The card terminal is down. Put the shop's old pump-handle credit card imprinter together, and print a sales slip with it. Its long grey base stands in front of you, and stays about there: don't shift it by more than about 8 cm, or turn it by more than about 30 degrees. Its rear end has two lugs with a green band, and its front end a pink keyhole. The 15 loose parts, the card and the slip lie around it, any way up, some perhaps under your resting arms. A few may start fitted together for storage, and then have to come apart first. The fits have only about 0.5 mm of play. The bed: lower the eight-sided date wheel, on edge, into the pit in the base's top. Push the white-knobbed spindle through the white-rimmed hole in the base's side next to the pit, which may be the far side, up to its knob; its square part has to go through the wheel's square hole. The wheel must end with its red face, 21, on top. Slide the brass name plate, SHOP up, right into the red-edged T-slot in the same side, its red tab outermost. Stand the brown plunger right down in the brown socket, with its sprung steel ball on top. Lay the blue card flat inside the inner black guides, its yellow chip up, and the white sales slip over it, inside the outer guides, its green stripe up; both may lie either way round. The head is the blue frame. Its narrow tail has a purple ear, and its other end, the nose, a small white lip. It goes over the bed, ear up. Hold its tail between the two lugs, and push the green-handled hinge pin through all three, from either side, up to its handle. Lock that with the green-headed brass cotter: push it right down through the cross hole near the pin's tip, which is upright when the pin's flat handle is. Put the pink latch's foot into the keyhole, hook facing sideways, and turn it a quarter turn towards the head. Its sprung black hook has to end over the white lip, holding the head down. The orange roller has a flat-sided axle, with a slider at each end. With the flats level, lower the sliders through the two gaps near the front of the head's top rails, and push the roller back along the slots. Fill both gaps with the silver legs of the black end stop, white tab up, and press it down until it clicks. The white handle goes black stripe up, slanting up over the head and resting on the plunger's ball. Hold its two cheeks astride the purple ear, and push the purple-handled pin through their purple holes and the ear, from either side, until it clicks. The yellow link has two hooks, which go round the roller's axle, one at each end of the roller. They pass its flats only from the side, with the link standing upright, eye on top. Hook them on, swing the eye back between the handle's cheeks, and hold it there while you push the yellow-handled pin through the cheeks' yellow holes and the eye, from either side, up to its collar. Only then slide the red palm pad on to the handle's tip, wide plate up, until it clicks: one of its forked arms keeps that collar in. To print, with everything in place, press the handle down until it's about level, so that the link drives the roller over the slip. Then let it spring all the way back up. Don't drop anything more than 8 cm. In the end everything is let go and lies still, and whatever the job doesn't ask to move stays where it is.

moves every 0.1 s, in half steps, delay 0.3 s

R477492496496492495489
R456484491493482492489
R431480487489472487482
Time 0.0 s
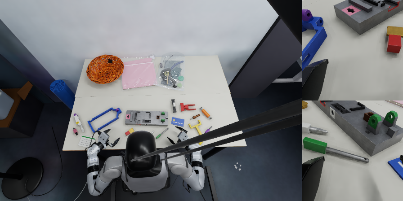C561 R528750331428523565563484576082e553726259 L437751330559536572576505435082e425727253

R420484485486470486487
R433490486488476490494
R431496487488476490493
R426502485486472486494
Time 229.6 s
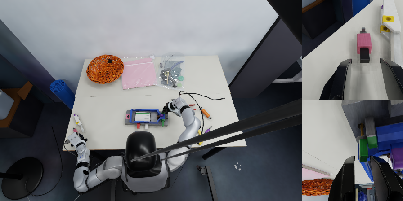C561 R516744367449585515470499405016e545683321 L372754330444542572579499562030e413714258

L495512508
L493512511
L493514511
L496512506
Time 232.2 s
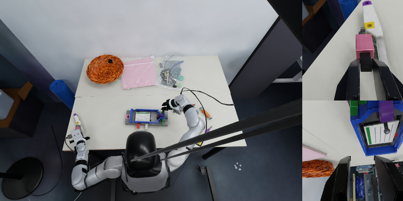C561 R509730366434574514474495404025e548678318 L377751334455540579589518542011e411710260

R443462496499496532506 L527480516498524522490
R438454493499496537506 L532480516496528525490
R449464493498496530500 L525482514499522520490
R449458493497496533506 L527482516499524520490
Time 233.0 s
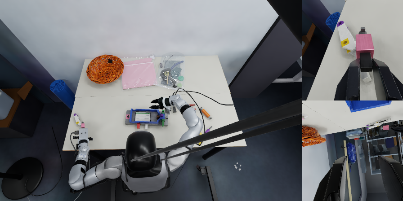C561 R492718364412547510481486403036e547680319 L385748338469538587590542514011e410705260

R453418494497496550500 L540482517494536530490
R462418495495496551505 L540482517494536530490
R469416497495498551505 L540484517493536528490
R478414499497500550500 L540484517493536528490
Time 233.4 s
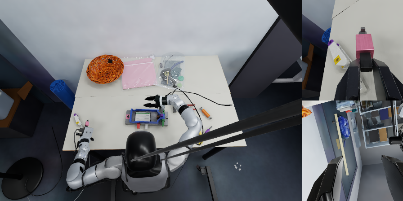C561 R484706364403521508487481403041e546682320 L392745340481539590582557492011e408701262

R485414499497500550500 L542484516495536527490
R491414499495500551506 L542486514493534528490
R498414501495500551506 L542488514493534526490
R505416502493500551507 L540488515493534526490e499484513
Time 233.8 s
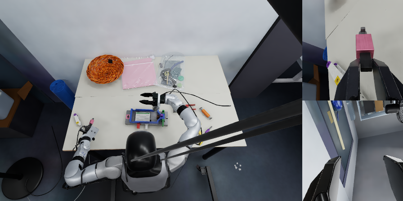C561 R480694364401494508493476403045e546684321 L399743342494541591566570473011e408697265

R512418504493502551500 L538488516493534528490e499486513
R519420506493502551500 L539484518496536529490
R526420507495502551500 L537480520496536529490
R533426509493502551506 L539482518495536527490
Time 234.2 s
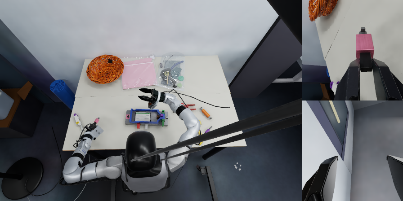C561 R481681365406467511499472404054e546686321 L406743344506548588547576455011e407693268

R538428511493504550506 L540486515493534526490
R546434515493506550505 L540488515493534526490
R550436514493504550500e500522500 L538488516493534528490
R556444513491504550500 L535492513491534529490
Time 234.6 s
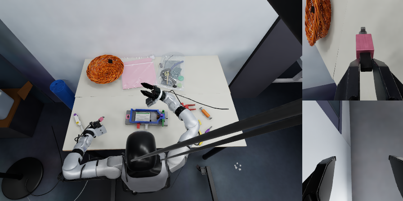C561 R486668367421440515505469405060e546689321 L413741347517554582518580443011e407690272

R561444514491504550500 L535496508491534529490
R566448516493506550505 L535498508489534528490
R568456516493506550505 L535498508489534528490
R568466516491506546500 L533500507491530527490
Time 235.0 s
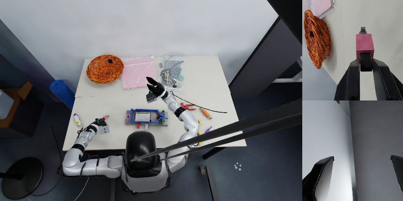C561 R494661370439424521510466406061e546692321 L419739349523561576494579439011e407689275

R563474515491506540500 L525502504492526524490
R551480511493504533500 L521500505492522520490
R529486504495500521500 L514496503495514510490
R524492502496500518506 L510496503497510510490
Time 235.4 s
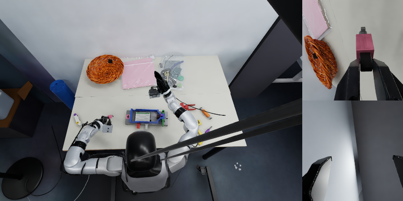C561 R505655373461412528514464408066e546694321 L425739351526569568470572438011e407692277

R522494502497500516506 L508494505499510509490
R527494503498502518500 L512490508501510508490
R522496502497500516500 L511492507500510506490
R520496503497500514500 L507492506500508504490
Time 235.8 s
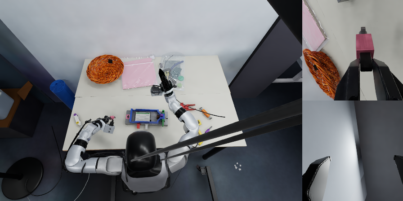C561 R510653375471409531515464408071e546695321 L427739351526573563459568439011e407694279

R518496504496500512500 L509490507500508504490
R518496502498500511500 L509490507500508504490
R518498502498500511500 L509490507501506504490
R511498500499498509500 L505492507
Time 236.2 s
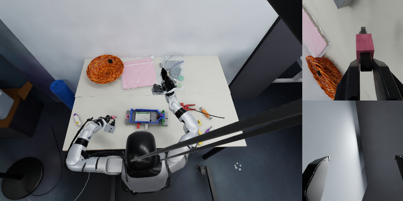C561 R514653376478408533517463409071e547696321 L429739351527575560453565440011e407695280

R506498498500498506500 L502492506
L502488506
L503488508
L503488508
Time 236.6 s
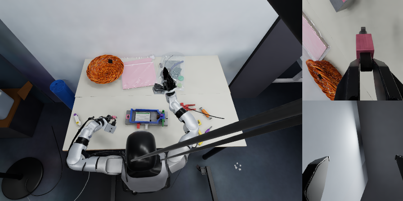C561 R516652376481408534518463409071e547696321 L430740351527577559450563441011e407696281

L502488506
L501492504
L501494504
L501496502
R528500507495502515500 L513496506497512510490
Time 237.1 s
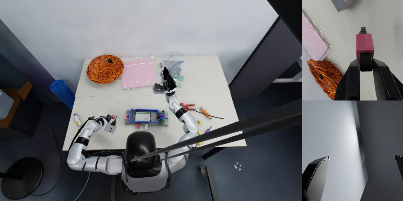C561 R516652376482407534518463409071e547696321 L430739352527576559450564442011e407696281

R557502515490506531500 L527496509492524520490
R577506518487508541506 L531504508490532529490
R583510518488510543506 L528516500485532533490
R583514518488510543500 L525518499485534533490
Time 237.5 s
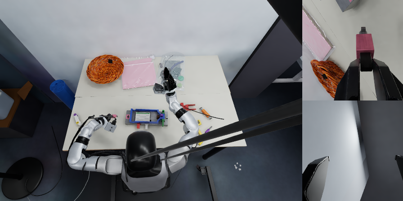C561 R522653377493407537521462410072e547697320 L434736354529577557441561447011e408698285

R583518516488510543500 L526516501485534533490
R583526516486510542505 L524516502485532533490
R582532514485510540505 L527514503487532533490
R554522508491506527500 L515514499489522523490
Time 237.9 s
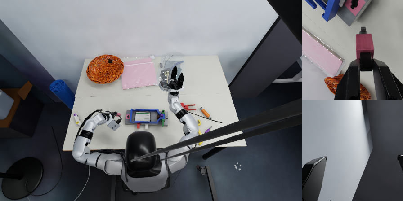C561 R534656380517411543525461411076e547700320 L439736356525584548423548457011e411700293

R549524505493506526500 L515514501489522523490
R556532507490506531500 L518510504491526527490
R545526507492506524500 L518508504493522522490
R546530504492506524500 L513510501491520522490
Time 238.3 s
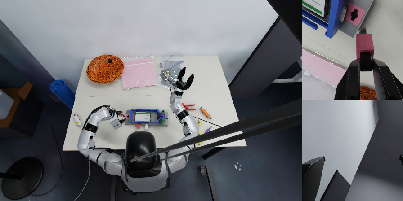C561 R546660382536420548528460413081e548702319 L443737357519590540412534467011e415700301

R553540504490506529500 L521508505490524525490
R544536503490506525500 L519506506493522522490
R543536501490506525500 L515510505491522522490
R548544502490506529500 L519508506491526527490
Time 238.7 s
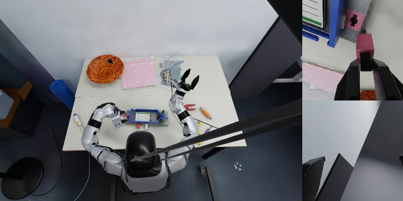C561 R557668384554434552533460415081e549704318 L448736359514593533404520482011e420699308

R539536503492504524500e498518494 L519506506493522522490
R537540501492504524500e496520495 L510508503493518522490
R544548497489506528500 L510508505495518521490
R537538495491506521500 L513506506496518518490
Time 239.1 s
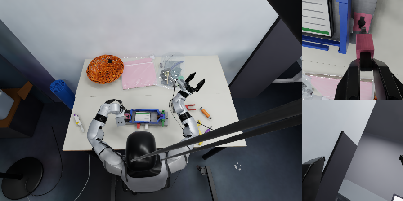C561 R564676384566448554538461416081e549706317 L452737360507596528401509495011e426697314

R533544496490504525500 L504516505497512516490
R533552496491502529500 L501524504498508511490
R526544497492502524500 L501520504501506508490
R528546494492502524500 L498512501500504506490
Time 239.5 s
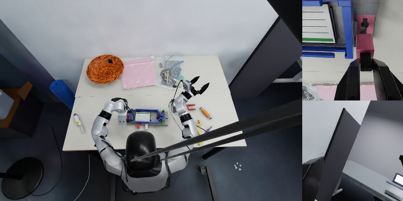C561 R572685383576463554541462417081e549709316 L454739360502597525400501503011e430697316

R530554493489504528500
R521546494491502522500
R521550492492502524500
R524562489490504529500
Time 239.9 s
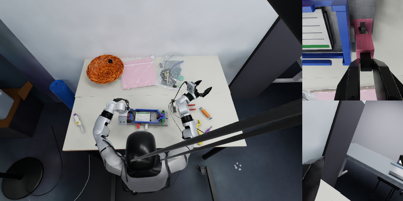C561 R577693382582479553544464418081e549711315 L454741361501597525400500504011e431698317

R518548491491502522500
R515548490492502524500
R519560487491502529500
R513548489494502524500
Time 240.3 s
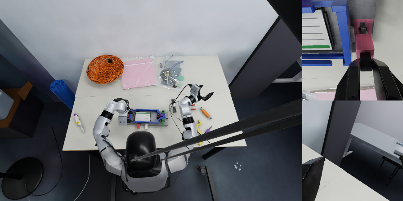C561 R582703380585497552548468419081e550713313 L454741361500597525400499504011e431698317

R510550488492502524500
R511560483491502529500
R508550486491502522500
R505550485493500526500
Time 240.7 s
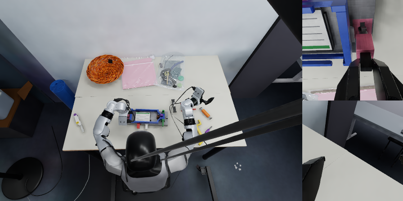C561 R585713378586514550552472419081e550715311 L454741361500597525400498505011e431698317

R504560482492500531500
R503548484494500524500
R497546486496500525500
R498554482494500530500
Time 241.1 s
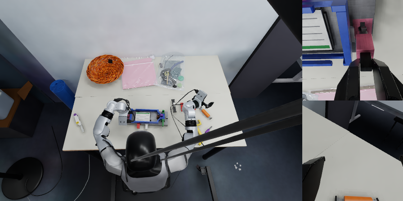C561 R587726374582535545554479419081e550718309 L454741361500597525400498505011e431698317

R496542484496500523500
R494542483496498523500
R493544481496498525500
R492540484498498524500
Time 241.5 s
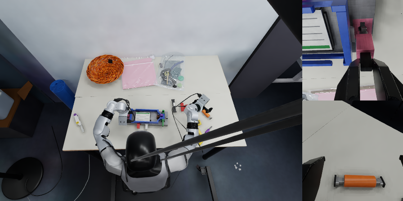C561 R587735370576550543556486418081e551720307 L454741361500597525400498505011e431698317

R491530488499498522500
R490526489500498517500
R492524490499498515500
R493518492500498511500
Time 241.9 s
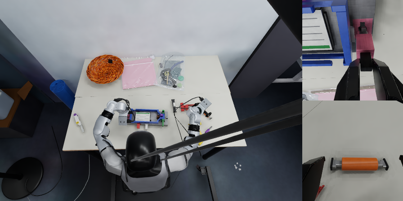C561 R587742367568561541556493417081e551721305 L454741361500597525400498505012e431698317

R494512496498498507500
R493512494498498507500
R493514494498498507500
R493514494498496507500
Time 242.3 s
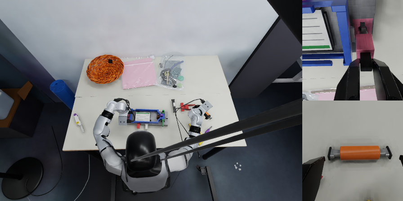C561 R586746365562568540555498417081e551723304 L454741361500597525400498505012e431698317

R493512494500496506500
R495508498
hold
R497496503
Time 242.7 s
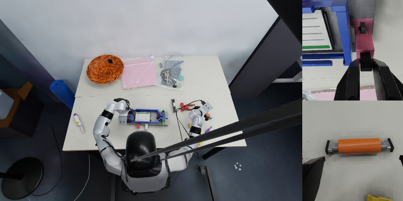C561 R586748363558571539555501416081e551723303 L454741361500597525400498505012e431698317

R497496503
R497496503
R497496503
hold
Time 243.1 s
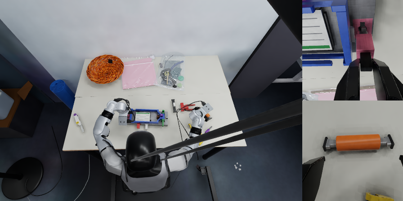C561 R586749363557572539555502416081e551723303 L454741361500597525400498505012e431698317

hold
hold
hold
L501504497
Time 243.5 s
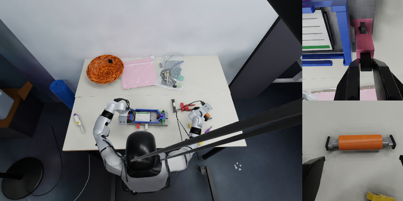C561 R585749363558571540556501417081e551723302 L454741361500597525400498505012e431698317

L501510497502498499490
L501510497
L497506499
hold
hold
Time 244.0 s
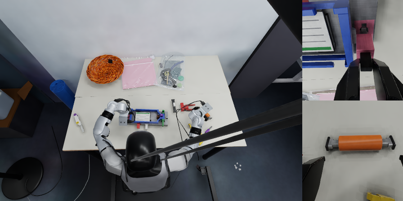C561 R585749363558571540556501417081e551723302 L455742360499597525400498505012e431698317

hold
L496500500
hold
L498502501
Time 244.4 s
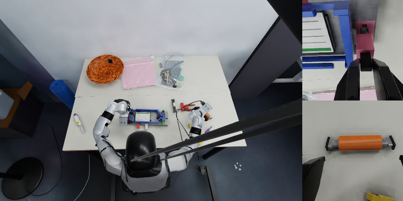C561 R585749363558571540556501417081e551723302 L454742360499597526400498505012e430699317

L500506500
L498508501
L498508501
L500506500
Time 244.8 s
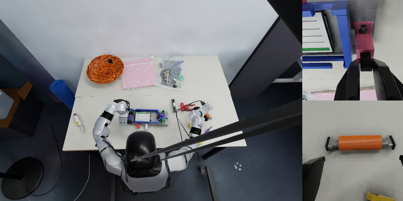C561 R585749363558571540556501417081e551723302 L454742360500597526400498504012e430699316

L502506499
L502510499
L502512499
L502514499
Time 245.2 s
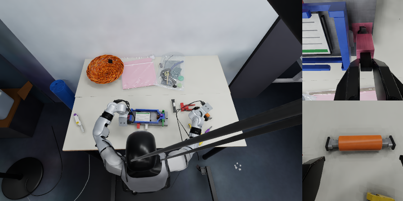C561 R585749363558571540556501417081e551723302 L454743360499597526400498504012e430700316

L501516497
L499516496496502501490
L499516496
L499512496
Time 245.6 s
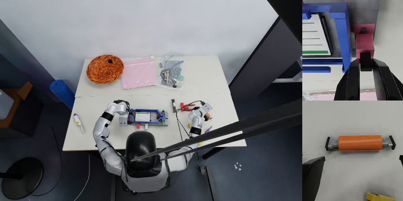C561 R585749363558571540556501417081e551723302 L454745360500597526400499503012e430700316

L499508496
L499506496
L499506496
L499506496
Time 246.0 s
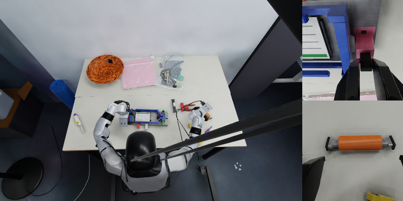C561 R585749363558571540556501417081e551723302 L454746360500597526400499503012e430701316

L499504496
L499504498
L499504498
L499504498
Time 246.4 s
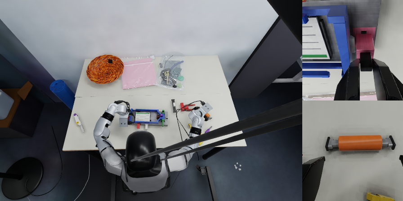C561 R585749363558571540556501417081e551723302 L454746360500597526400499503012e430701316

L501502497
L499502498498510501490
L502500499498518501490
L499500498498524501490
L499500498498526501490
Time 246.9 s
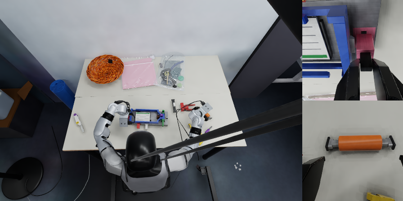C561 R585749363558571540556501417081e551723302 L454746360500597525400499505012e431701316

L499500498500526500490
L497500499501528502490
L499500498501528502490
L500500500499528503490e499476503
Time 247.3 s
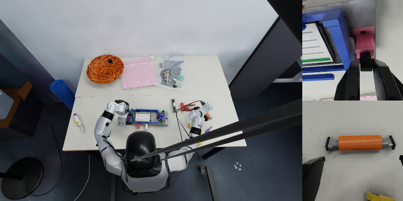C561 R585749363558571540556501417081e551723302 L454746361505597525402500521012e432700317

L500500500499528503490e496470501
L499502498499528503490
L499502498500528500490
L499502498500528500490
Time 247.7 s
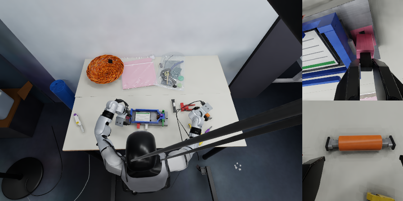C561 R585749363558571540556501417081e551723302 L454746361508597523407499537012e432697317

L499500498501528502490
L500500500501528502490e497468499
L500502500501528502490e499466498
L497504499498528501490
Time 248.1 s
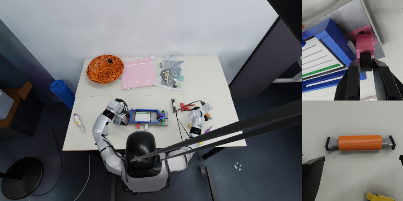C561 R585749363558571540556501417081e551723302 L454746361512597522414499551012e431693317

L499502498498526501490
L499502498498528501490
L499502498500528500490
L499500498500528500490
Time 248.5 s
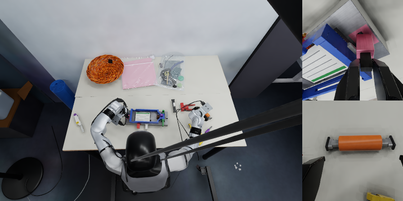C561 R585749363558571540556501417081e551723302 L454746361515597520422499563012e431689317

L499500498500530500490e506476500
L499502498498530501490
L499502498498532501490
L499502498497534499490
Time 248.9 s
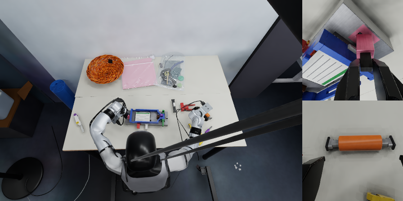C561 R585749363558571540556501417081e551723302 L454746361518597517434499575012e431687317

L501502497497538499490
L499502498497538499490
L499502496498538501490
L499502496498538501490
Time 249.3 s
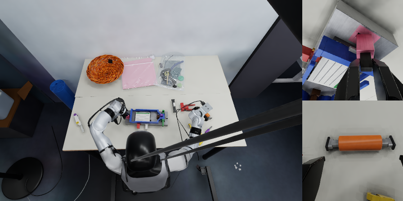C561 R585749363558571540556501417081e551723302 L454746361522597512451500587012e433683317

L499502496498538501490
L499502496498538501490
L499502496498538501490
L499500496498540501490
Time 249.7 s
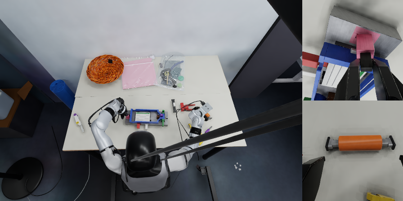C561 R585749363558571540556501417081e551723302 L455746361524597508468500595012e435682318

L497500497499540503490
L497500497501540502490
L497500497500534500490
L499502496498528501490
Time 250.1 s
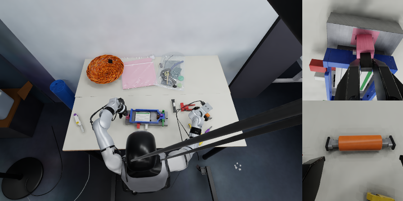C561 R585749363558571540556501417081e551723302 L455746361525597503489500599012e437682319

L499500496498518501490
L497500497499510503490
L499502496499506503490
L499502496
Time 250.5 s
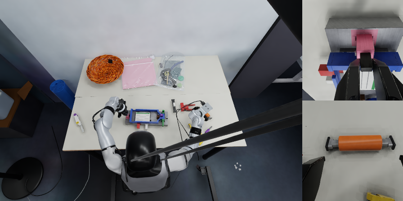C561 R585749363558571540556501417081e551723302 L455746361526597499504500600012e439683320

hold
L499502496
L499502496
L499502496
L499500498498502501490
L500500500500500500490
L500500500500500500514
L500500500500500500509
L498498501500500500505
L498494505
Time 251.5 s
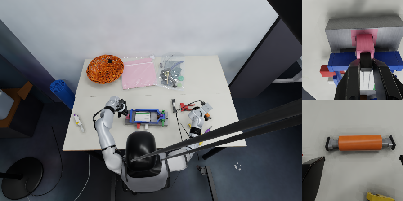C561 R585749363558571540556501417081e551723302 L455747361526597499505500600014e439684320

L498494505
L498496505
L500496504
L500496504
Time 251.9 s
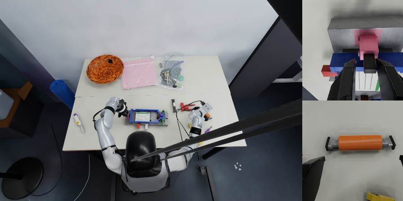C561 R585749363558571540556501417081e551723302 L455747360526597498505501600020e439684320

hold
hold
hold
hold
